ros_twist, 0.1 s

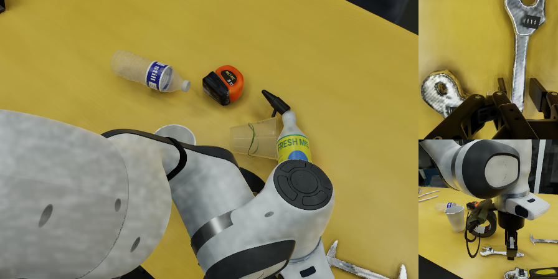R 370 -89 12, 0 0 -100, 93 37 0, 35. Camera 124 -171 796, 41 38 -83, 69 -73 0

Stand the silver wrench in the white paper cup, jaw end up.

twist: {linear: {x: -0.021, y: 0.040, z: 0.082}, angular: {x: 0.01, y: 0.01, z: 0.06}}
gripper: {position: 0.056}
